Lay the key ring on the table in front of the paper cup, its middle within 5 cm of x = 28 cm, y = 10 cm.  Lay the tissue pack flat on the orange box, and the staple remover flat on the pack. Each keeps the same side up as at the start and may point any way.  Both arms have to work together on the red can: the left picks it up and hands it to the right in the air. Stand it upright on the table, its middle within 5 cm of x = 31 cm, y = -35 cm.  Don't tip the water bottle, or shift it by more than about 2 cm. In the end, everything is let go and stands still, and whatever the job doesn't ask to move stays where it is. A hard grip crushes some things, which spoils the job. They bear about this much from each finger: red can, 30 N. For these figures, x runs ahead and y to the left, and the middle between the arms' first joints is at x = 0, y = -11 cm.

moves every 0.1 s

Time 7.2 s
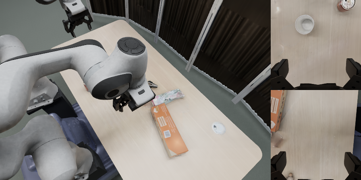C559 R500655323498600501416498445085e403571257 L433652430505600501419504441085e333571362

L508512490495500496500
L515525481489501493500
L520541473483501489500
L521546471481501487500
L516549470480501486500
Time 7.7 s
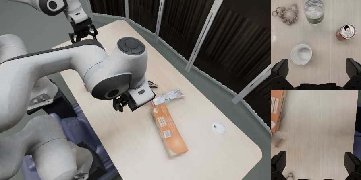C559 R500655323498600501416498445085e403571257 L441668418520595476419502442085e335568370

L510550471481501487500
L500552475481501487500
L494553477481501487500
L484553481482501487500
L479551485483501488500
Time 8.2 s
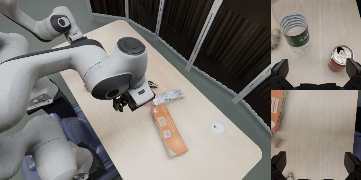C559 R500655323498600501416498445085e403571257 L436696404539574445418500443085e347565388

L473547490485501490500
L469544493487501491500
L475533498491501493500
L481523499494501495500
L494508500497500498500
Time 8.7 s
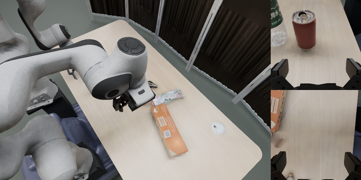C559 R500655323498600501416498445085e403571257 L423713401545558432417500444085e380566399

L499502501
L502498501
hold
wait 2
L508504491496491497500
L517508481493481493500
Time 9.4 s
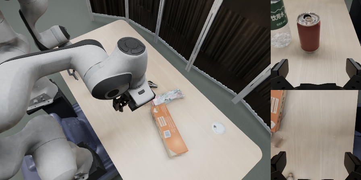C559 R500655323498600501416498445085e403571257 L426713399554553435423500436085e384568400

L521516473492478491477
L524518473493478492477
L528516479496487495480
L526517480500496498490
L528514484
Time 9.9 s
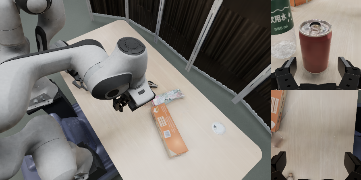C559 R500655323498600501416498445085e403571257 L438721387573542446441500419062e405576400

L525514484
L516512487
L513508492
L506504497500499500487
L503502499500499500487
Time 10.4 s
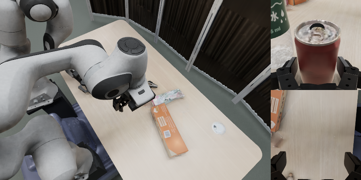C559 R500655323498600501416498445085e403571257 L445725382573543447442500419049e410579397

L500501499500500500490
hold
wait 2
L493485499500511500500
L485468499500522500500
L484458506500524500500
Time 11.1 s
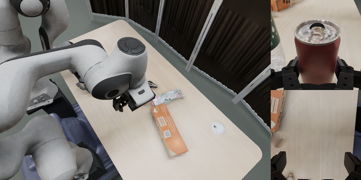C559 R500655323498600501416498445085e403571257 L442717381561542433426501433049e404575396

L484462505500521500500
L489483499499512501500
L497496500499503501500
L499502499
hold
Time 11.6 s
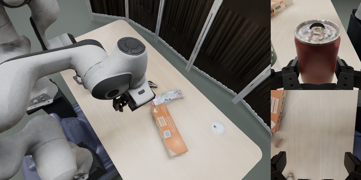C559 R500655323498600501416498445085e403571257 L438710382551542425417500444049e390569396

hold
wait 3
L503488483500504500500
L505477465500508500500
L508467448501512501500
L508465445501513501500
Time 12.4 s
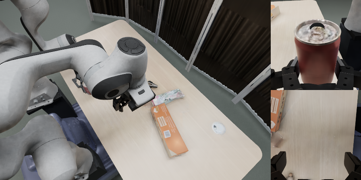C559 R500655323498600501416498445085e403571257 L441700366541542419410501455049e376564392

L511463444501514501500
L514463446501514501500
L522461452501515501500
L529460456500517501500
R496496514502507501500 L543462474500518501500
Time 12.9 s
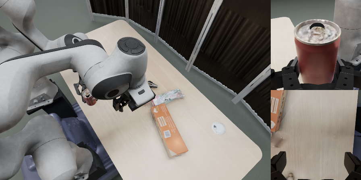C559 R499655324497600502415499447085e403571257 L452678339516542410401501483049e365563387

R492492528505515502500 L552466490500518501500
R489489539506518503500 L558479517501515501500
R489490539506519503500 L558487532500513501500
R489491539506520502500 L552496547500510501500
R489490539507520501500 L548499549500508501500
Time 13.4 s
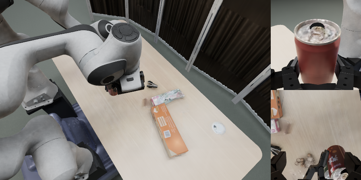C559 R494650343496599514402499480085e403570260 L480669351495542409400501506049e391568385

R488490540507519500500 L536502539500505501500
R489490539507519500500 L525502529500504501500
R490491534506517500500 L510502514
R492493528505515500500 L503501505
R496496514502508500500 L498501500
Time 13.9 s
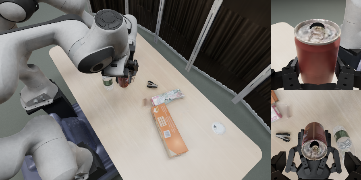C559 R489645360502597525400500510085e402570261 L490670361490542410401500511049e404573387

R499499504 L499501501
hold
hold
hold
hold
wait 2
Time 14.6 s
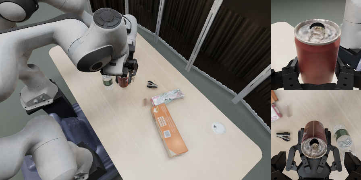C559 R489645360502597525401500510085e402570262 L489670361490542410401500511049e404573387

R501513504500500500485
R502526507500500500485
R502533509501500499489
R502529508
R500518505
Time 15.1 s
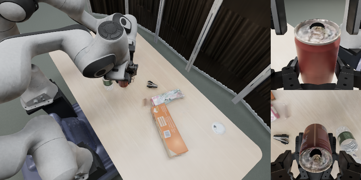C559 R490657363503597525401500510070e406568265 L489670361490542410401500511049e404573387

R500514504
R500506503500500500478
R500502502500500500478
R500500501500500500482
R500500500500500500491
